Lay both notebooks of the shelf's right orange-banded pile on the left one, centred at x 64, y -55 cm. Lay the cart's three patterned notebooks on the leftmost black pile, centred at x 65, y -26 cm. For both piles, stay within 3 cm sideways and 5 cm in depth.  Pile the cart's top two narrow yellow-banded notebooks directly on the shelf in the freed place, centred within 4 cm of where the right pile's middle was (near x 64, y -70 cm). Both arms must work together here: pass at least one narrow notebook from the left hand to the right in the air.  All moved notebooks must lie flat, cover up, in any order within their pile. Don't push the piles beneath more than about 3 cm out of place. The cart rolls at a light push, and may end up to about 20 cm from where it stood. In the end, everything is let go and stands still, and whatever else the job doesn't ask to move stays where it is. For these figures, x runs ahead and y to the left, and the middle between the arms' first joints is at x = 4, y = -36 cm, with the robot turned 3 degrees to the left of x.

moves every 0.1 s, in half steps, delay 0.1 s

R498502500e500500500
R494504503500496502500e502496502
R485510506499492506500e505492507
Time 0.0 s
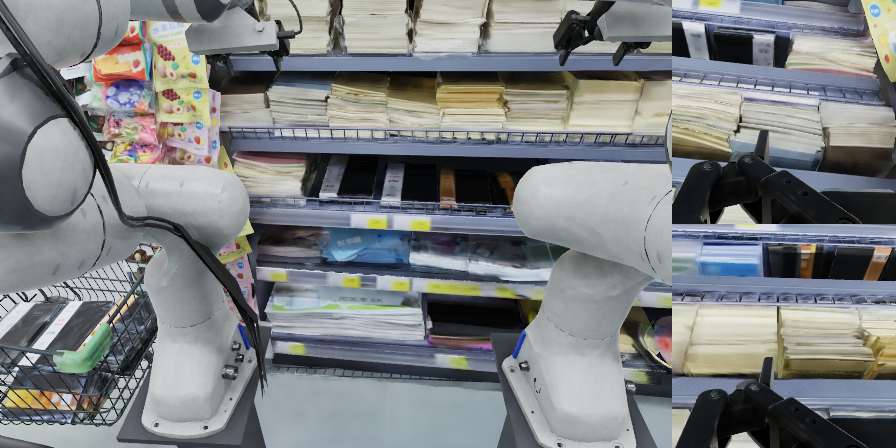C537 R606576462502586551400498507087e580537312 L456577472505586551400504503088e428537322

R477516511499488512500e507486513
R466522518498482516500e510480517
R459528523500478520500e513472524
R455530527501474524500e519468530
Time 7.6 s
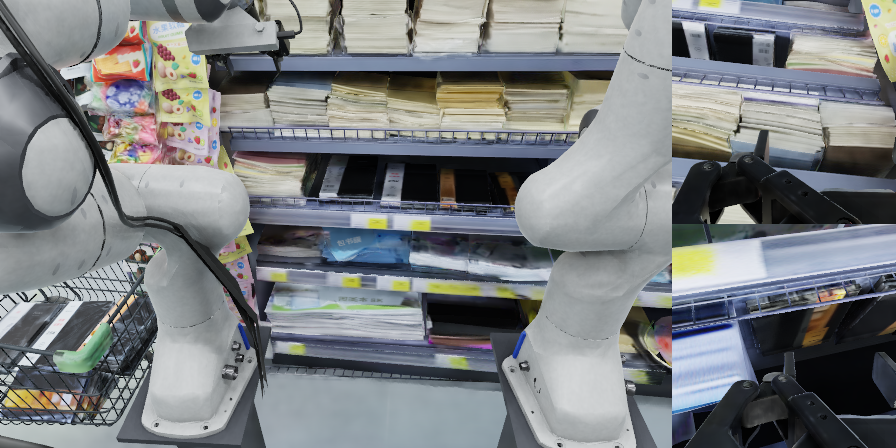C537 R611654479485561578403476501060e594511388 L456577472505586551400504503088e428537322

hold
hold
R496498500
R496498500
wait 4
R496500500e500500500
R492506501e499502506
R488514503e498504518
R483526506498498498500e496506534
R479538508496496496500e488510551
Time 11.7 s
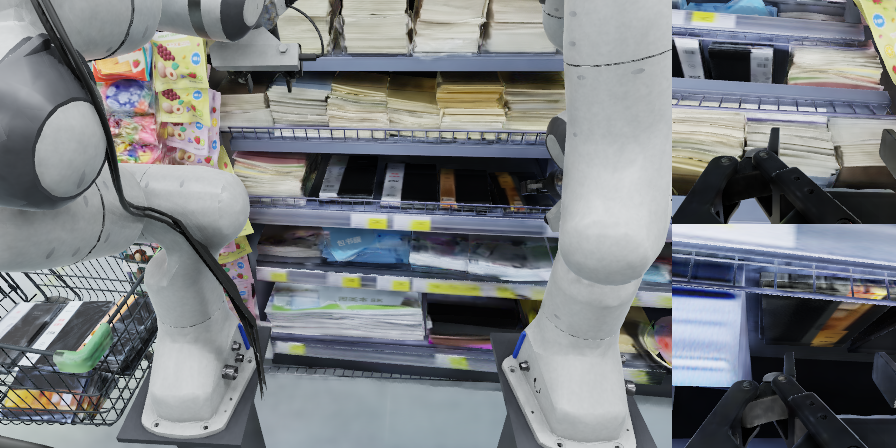C537 R611659491497560580400501495060e572517406 L463587473499588548400497504069e431532327

R498506496e444520513 L549562530493494507500
R500502496e446520510 L549564532493494507487
R500500496 L550566534493494509488
R498502496 L558570537493494511491
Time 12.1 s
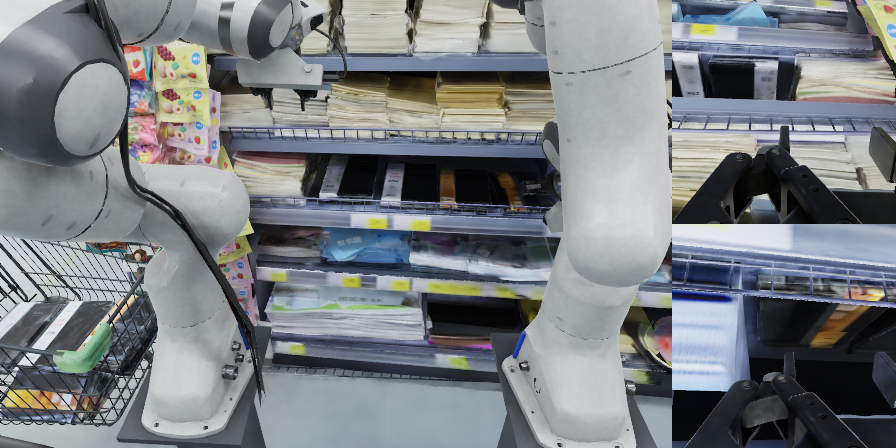C537 R611659491497560580400500495060e565519407 L469597476494589545400492503056e435526334

L550556534493496509500
Re473510503 L554558537493496509488
Re476510501 L558562539491496507488
L564570540491496509491
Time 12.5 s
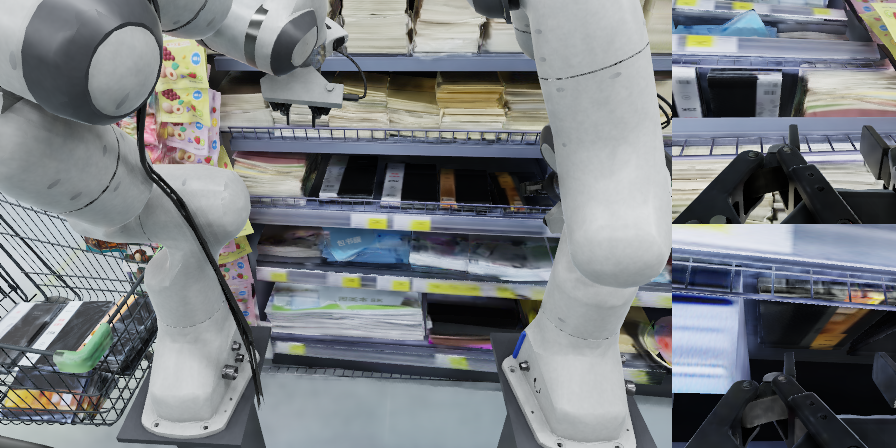C537 R611659490497560580400500496060e561521408 L475606478488590542401486502044e441520343

R496500500 L556556535493496507500
L563560530491496505488
Re484508502 L567562526492496503488
Re484508502 L574570523490498501490
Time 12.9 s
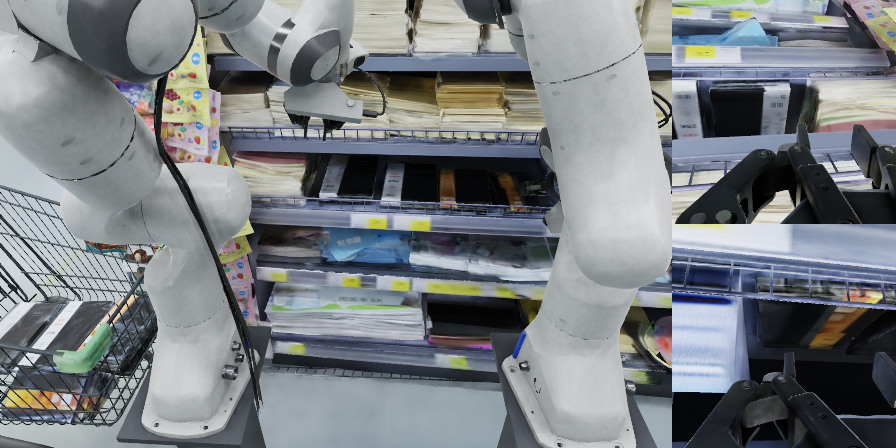C537 R611659490496560580400500495060e558522408 L482615481483591539402481502032e447516354

L560554519492498499500
L565556512490498497495
L570558504491498495495
L579566499491500493500
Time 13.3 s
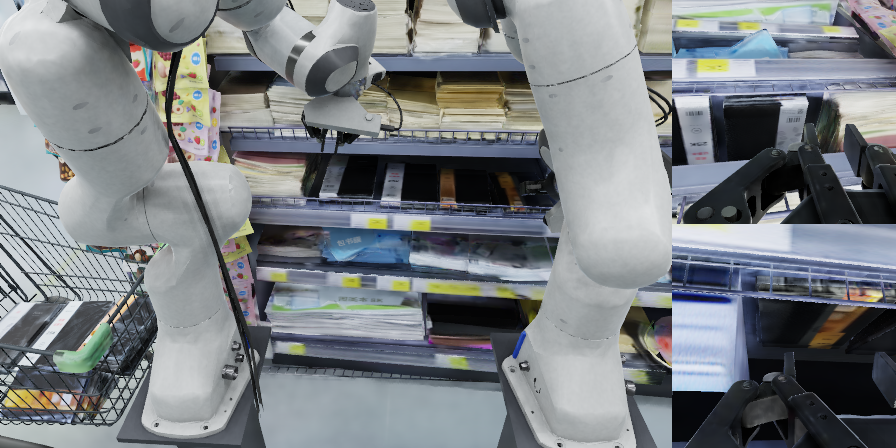C537 R611659490496561579400500495060e557523408 L489624481481592535402479503024e450513364

L566552500493500493500
L569552494491500489495
L572552486491500487495
Re492504503 L579558479489502487500
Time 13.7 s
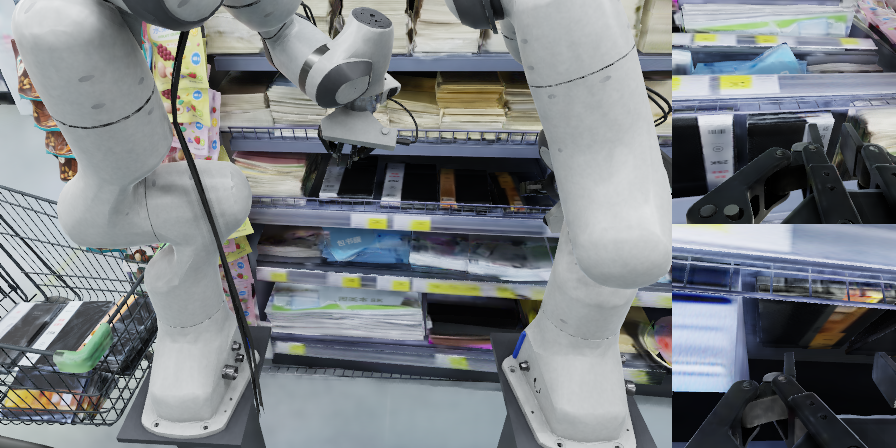C537 R611659490496561579400500495060e556523408 L497632479483593532402481505019e452512373

Re492504503 L568548484491502489500
L571550480491502487500
L575552479490502485500
L582558473490502485500
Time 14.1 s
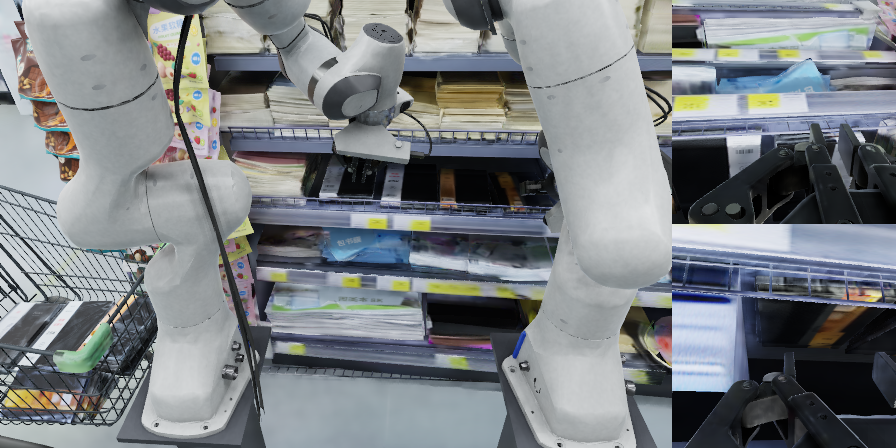C537 R611659490496560580400500495060e556523408 L505639475487595529402484507017e451512381

L571548478490500485500
L577550477488500484491
L579552475486500482491
L588558470486502480494
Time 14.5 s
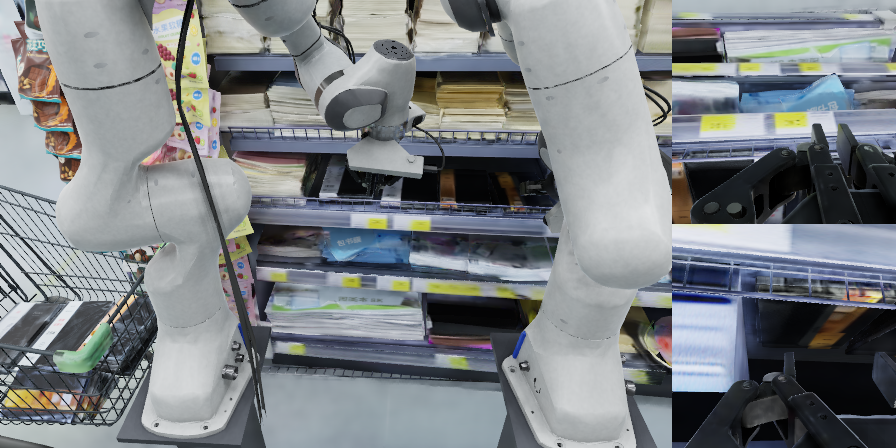C537 R611659490496561579400500495060e555524408 L512646471491596527401488510011e450512392

L578550473486500482500
L582554469484500482496
L584556470486500482500
L591562466488502482500
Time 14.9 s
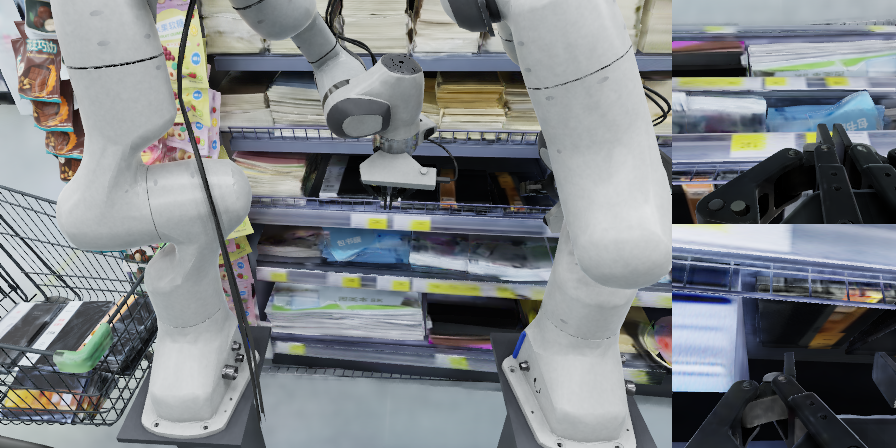C537 R611659490496561579400500495060e555524408 L521653467497597523401494512005e447515408

L598564475492504483500
L605564484498506484500
L587550496500504486500
L589542517510506485490
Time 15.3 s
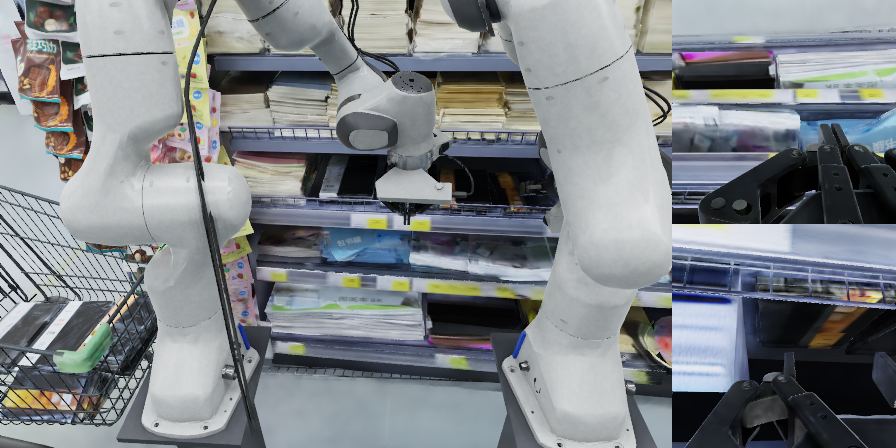C537 R611659490496561579400500495060e555524408 L532661463504598521401501516004e449520420

L590532537518508486497
L589520561530508485497
L590510573536510486500
L577506564532508488500
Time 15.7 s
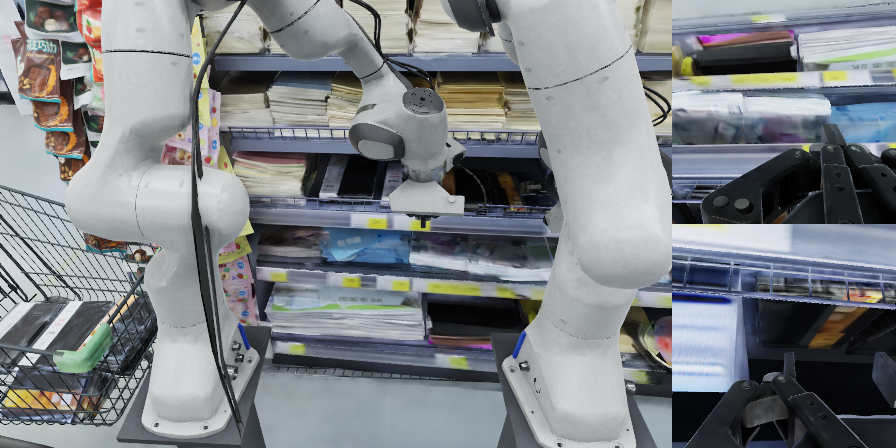C537 R611659490496561579400500495060e555524408 L541665468510594531402504521000e454525426

L575502567534508488500
L574500575535508490500
L562500570531506492500
R497516526504496500488 L566502572533506492500
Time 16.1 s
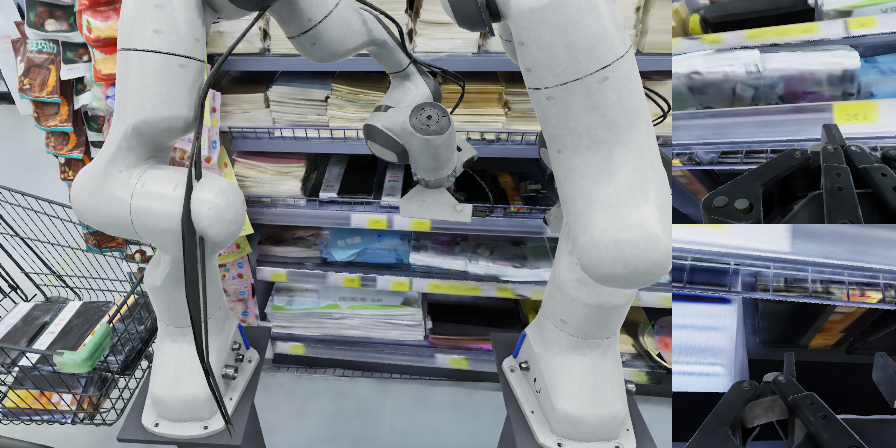C537 R611659490496561579400500495060e555524408 L550665477517587546404504528000e460529428

R494532552506494501488 L570502575535506490500
R497540558504494498490 L564504568533506490500
R504546565502498498500 L566508572531506490500
R509546563 L565510576529506491500
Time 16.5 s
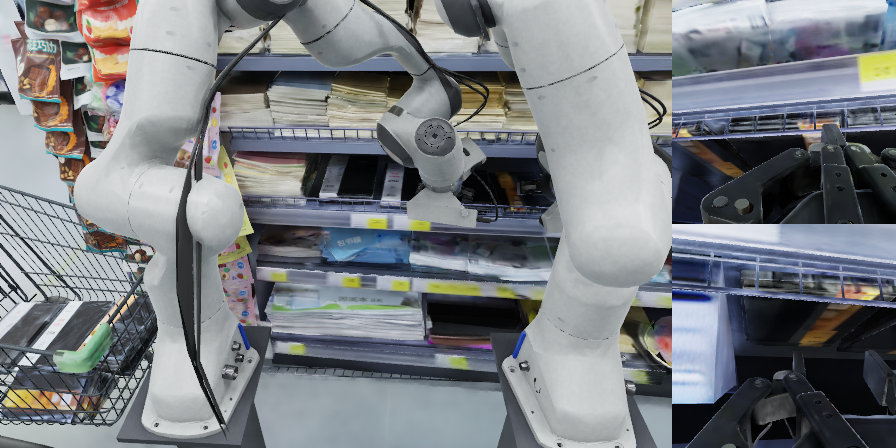C537 R608661495492558581400499491047e554527413 L557664486522578559406502533000e465533431

R507544557502502498500 L561512576527504491500
R506540547 L554516571521502492500
R508534537e499534540 L547518562515500494500
R509528529e506522533 L540518553509500495500
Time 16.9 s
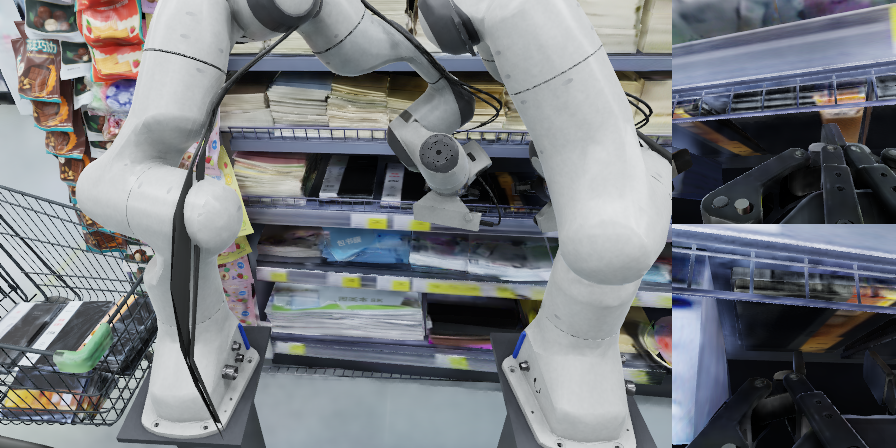C537 R608666502491558581401499489047e550533419 L563665495526569567407499537000e468538434

R509522525 L535516546507500495500
R510516521 L532512540507500495500
R508514519 L528510532506500497500
R506514517 L527510527506500497500
